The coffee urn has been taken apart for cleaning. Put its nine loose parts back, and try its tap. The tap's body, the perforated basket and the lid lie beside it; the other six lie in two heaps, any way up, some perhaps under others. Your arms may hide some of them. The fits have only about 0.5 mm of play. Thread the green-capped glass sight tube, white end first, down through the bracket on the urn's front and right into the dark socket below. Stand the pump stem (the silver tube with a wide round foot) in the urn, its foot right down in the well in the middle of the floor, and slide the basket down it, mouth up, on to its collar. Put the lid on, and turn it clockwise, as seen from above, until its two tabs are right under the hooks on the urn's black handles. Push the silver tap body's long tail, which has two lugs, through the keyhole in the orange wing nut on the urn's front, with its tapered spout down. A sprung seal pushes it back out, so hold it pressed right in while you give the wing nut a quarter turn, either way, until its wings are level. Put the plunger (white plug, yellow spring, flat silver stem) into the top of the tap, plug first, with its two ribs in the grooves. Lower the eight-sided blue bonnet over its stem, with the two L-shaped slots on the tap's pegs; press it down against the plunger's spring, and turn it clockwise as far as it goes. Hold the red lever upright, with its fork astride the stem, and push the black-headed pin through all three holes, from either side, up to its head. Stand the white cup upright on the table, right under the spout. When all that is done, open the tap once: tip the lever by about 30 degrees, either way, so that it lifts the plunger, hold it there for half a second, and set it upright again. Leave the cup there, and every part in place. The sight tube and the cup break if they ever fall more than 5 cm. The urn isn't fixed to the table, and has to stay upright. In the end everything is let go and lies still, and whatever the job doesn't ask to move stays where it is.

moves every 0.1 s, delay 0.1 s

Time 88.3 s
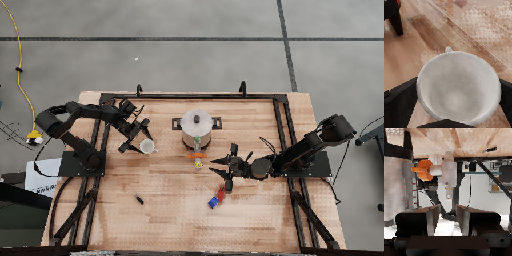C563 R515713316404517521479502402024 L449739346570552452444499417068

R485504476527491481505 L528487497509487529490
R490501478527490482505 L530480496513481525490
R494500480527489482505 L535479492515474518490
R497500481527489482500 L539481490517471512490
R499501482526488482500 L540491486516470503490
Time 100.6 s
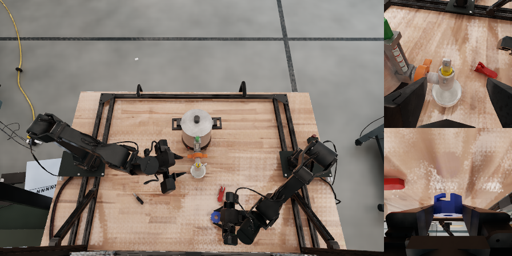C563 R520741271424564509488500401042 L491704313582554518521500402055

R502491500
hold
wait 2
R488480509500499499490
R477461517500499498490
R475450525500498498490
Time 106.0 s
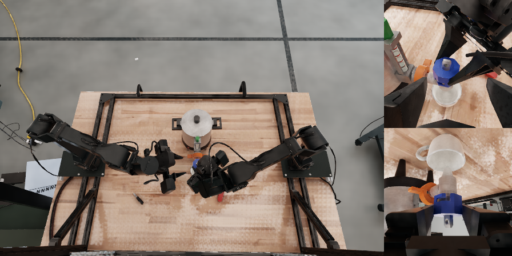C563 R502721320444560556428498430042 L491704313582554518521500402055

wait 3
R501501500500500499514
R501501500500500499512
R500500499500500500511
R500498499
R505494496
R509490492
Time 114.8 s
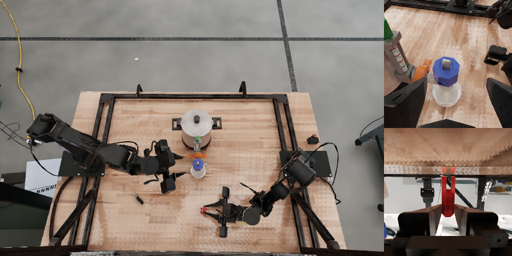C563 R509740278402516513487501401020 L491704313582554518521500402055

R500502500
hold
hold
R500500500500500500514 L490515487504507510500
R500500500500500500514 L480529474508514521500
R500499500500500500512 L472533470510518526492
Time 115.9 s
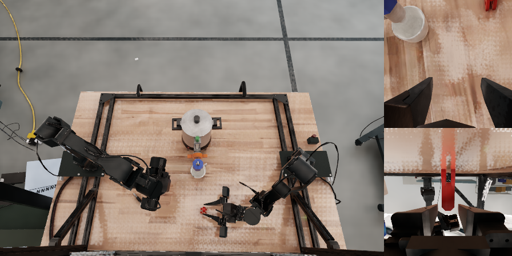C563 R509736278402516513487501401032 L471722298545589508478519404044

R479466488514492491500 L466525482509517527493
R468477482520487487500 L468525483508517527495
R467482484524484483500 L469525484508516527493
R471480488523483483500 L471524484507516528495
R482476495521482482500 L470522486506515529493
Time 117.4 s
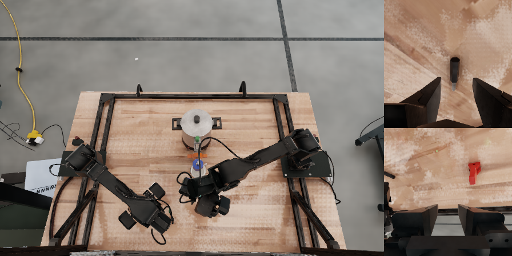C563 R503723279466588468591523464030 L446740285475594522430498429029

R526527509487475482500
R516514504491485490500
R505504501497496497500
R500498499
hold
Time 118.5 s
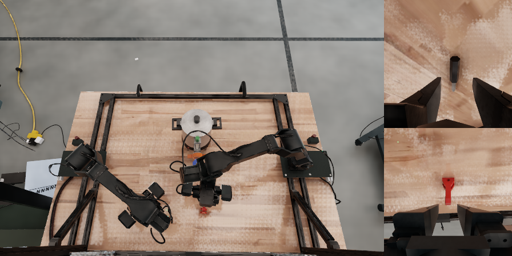C563 R510735280493586450599501488029 L445744286475594522430498429029

R498518489 L496518504
R499509495 L498510502
R499506497 L498507502
R500503498500500500471 L499503501500500500471
R500502499500500500471 L499501500500500500471
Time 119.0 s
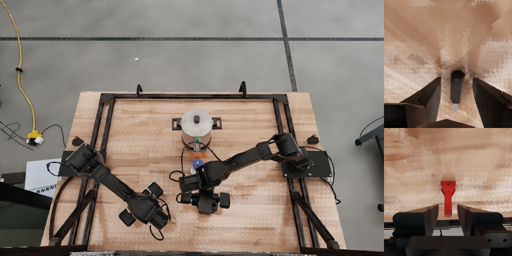C563 R510742276493586449599501488023 L443752288475594522431498428023

R500501500500500500484 L499500499499500500484
R501501500500500500490 L499500500500500500489
R501501501500500500490 L500500501500500500489
R500501501500500500490 L500500500500500500489
R500497501 L500496500
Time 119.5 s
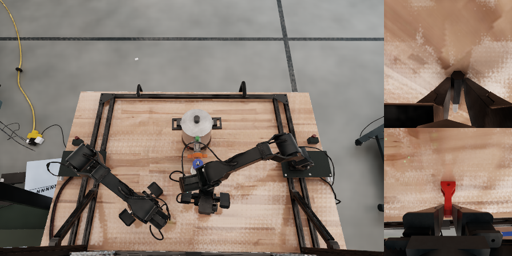C563 R510742276493586449599501488011 L443752288475594521431498428012

R500492500 L500491500
R501484501 L500483500
R501477502 L501477500
R501471503 L501472499
R501470503 L501470499
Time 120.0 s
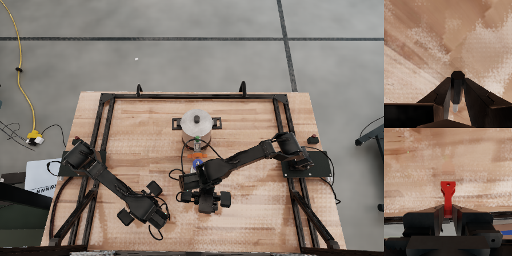C563 R510736276493586449599501488011 L443745288475594522431498428012

R500481502 L500482499
R500493500 L500494500
hold
hold
hold
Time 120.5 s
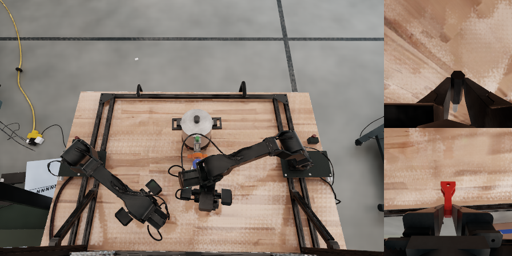C563 R510729277493586449599501488011 L443739288475595521430498428011

hold
R494479512502513499490 L508497505498514499490
R487459526504527498490 L516495510496528498490
R486450533504534499490 L520493513497535498490
R490454533503533499490 L519493513498535498490
R493460533502533500490 L519492513499535499490
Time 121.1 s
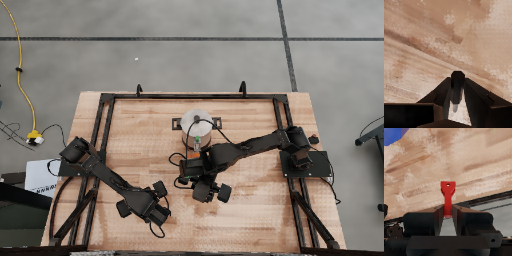C563 R505715287478589459589501455011 L449737291484596524410496457011

R494463534501534501490 L519492513500535500490
R496469535499534501490 L520491514502534500490
R497474534499533502490 L520489514503534500490
R498482534498533503490 L519489515504535501490
R499490534497533504490 L518489515505535501490
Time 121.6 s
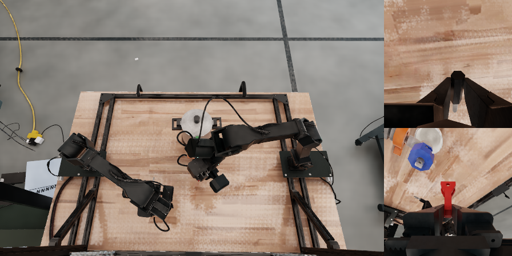C563 R502699303458589480550504414011 L458733298499595530402494516011

R500494534496532506490 L518488515507534502490
R501496533495531507490 L517487515508534502490
R500505522496521505490 L517486516509533503490
R500514512498511502490 L515485517511533504490
R500512503500503501490 L515485517512532505490
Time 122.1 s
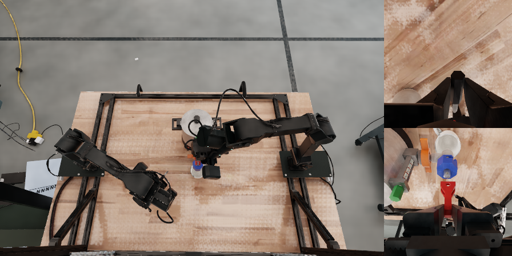C563 R502699318446584499505502400011 L466727306514592537428483567012

R500503501 L515484517513532505490
L514484517514531506490
L514483517515530507490
L513483517516529508490
L513482518516528508490
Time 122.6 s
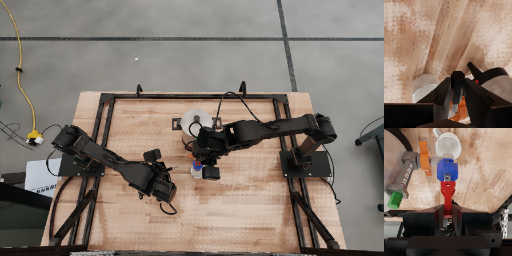C563 R502701318445584500504502400011 L473720314526585546476459588012

L517488512512518505490
L521493507506509502490
L514497502502503500490
L505498501
hold
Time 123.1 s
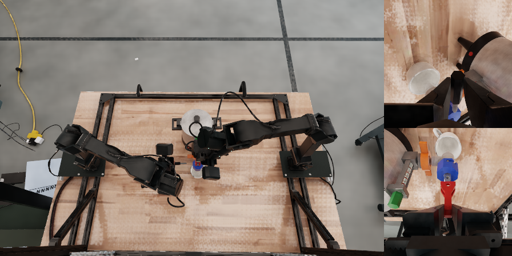C563 R502700318445584500503502400011 L480715318532580550500447585012

hold
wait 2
R500503500500500499490 L504500500
R500505501 L507500500
R500506501 L508500500
R500507500 L508500501
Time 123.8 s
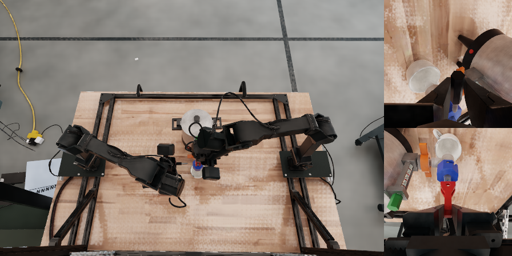C563 R503702318446584500503502400011 L482715318532580550499447585012

R499506500 L509500500
R499507500 L509499500
R499508500 L509500499
R500508500 L509500500
R500504500 L505500501
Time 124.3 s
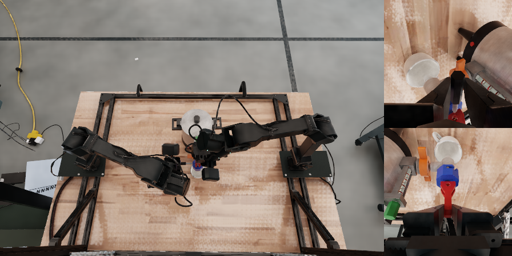C563 R502705318446584500503502400011 L487715318532580551499447585012

hold
hold
hold
R500502501501501497490 L501500500
R501502501502502495490 L502501500
R501502501502502496490
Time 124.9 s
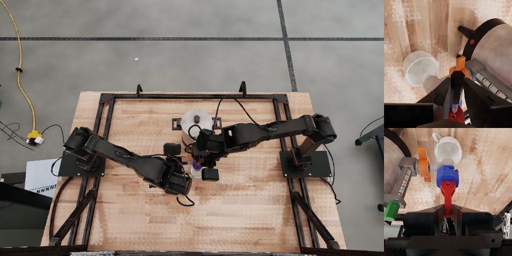C563 R502706318447585501503503400011 L488715319532580551499447585012

hold
hold
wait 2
R500500501 L502500499
R500501502 L504500500
L505500499
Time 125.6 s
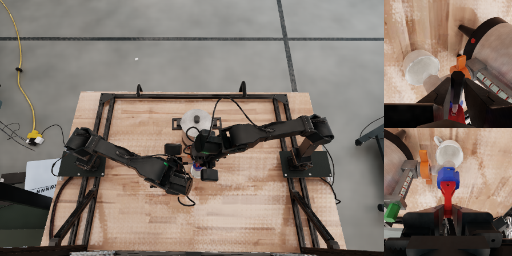C563 R503706318449586503502504400011 L488715318532580550499447585012

L506500500
R500500500500500500509 L506500500501500499490
L507500500
L508500500
L509498500
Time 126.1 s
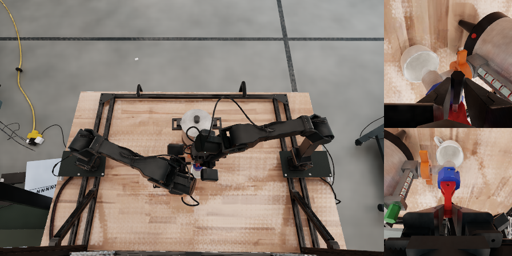C563 R503706318449586502501504400011 L491716319532580551499446584012

L509499500
L509499500
L509499500
L509499500
L505499500
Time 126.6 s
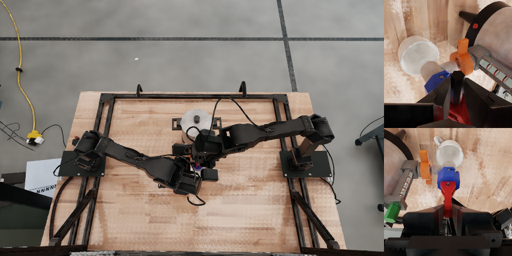C563 R503706318449586502501504400011 L496716319532580551499446584012

hold
hold
hold
L501500500500500500514
L501500500500500500512
L501499499500500499509
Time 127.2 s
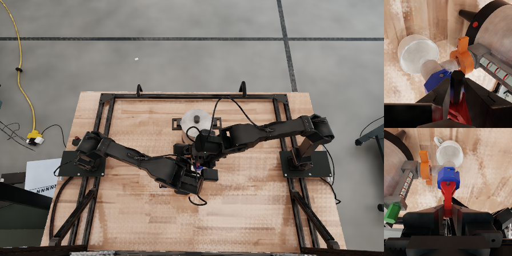C563 R503706318449586502501504400011 L497716319532580551499446584017

hold
R500500500500500500490 L496496496
L493491491
L487481480497499498500
L481473472494496495500
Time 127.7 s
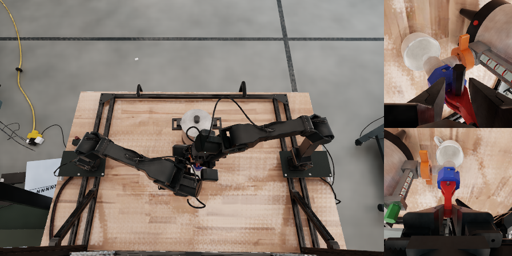C563 R503706318449586502501504400011 L495713316533580551499446584021

R500500499504500499490 L481473474487490488500
R500499497509500498490 L484479481482485482500
R500498496514501499490 L486484485478483480500
R500498495517501500490 L485484485477483481500
R500499495519501500490 L491490491486490489500
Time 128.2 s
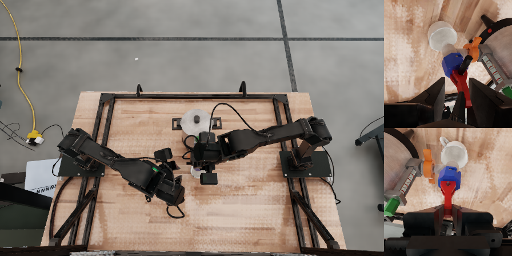C563 R502706317451586515502518402011 L487702305544582538469474592021

R500498495520501500490 L497497497495497496500
R501500495520501500490
R501500495519501501490
R501500496515501501490
R500500497511501501490
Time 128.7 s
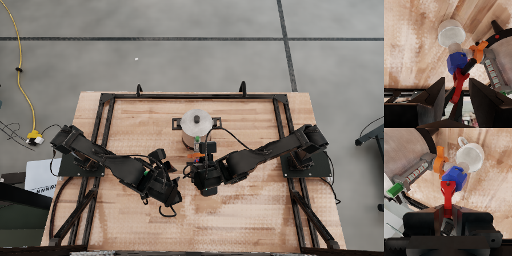C563 R503706314450576542502550413011 L485700304547581534463484591021

R500499499505500500490
hold
hold
hold
hold
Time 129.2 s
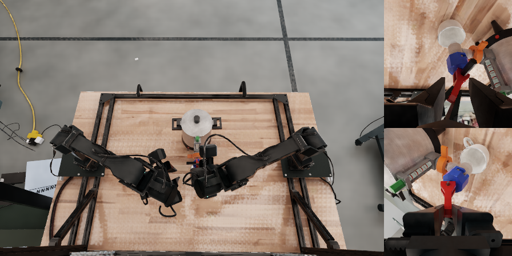C563 R503707314450572548502556417011 L485700304547581534463484591021

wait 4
R501499501496500505490
R502498502491499510490
R502499504485498507490
R500499505481497502490
R499499505479497500490
R499501506479497500490
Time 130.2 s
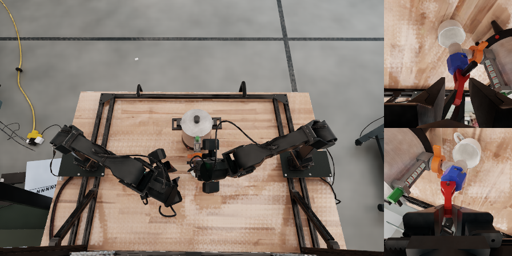C563 R503706316444577530499536407011 L485700304547581534463484591021

R499501505481498499490
R499502505482498497490
R498502503487498495490
R498502502490499494490
R499502501496500495514
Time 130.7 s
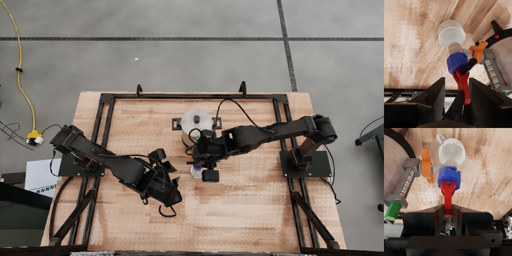C563 R503706318447585504502506400011 L485700304547581534463484591021

R499501500498500498514
R500500500500500500512
hold
R503496499
R505492500
